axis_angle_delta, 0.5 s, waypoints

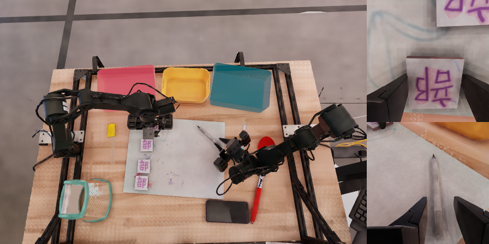R 9 -145 38, 62 60 -50, 70 -71 1, 23. L 93 127 18, 0 -1 -100, 3 100 -1, 50. Camera -220 -9 972, 33 1 -94, -3 -100 -2

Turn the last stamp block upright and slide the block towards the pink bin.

right gripper: 2.4
left position: 0.0 2.0 0.0; gripper: 6.4
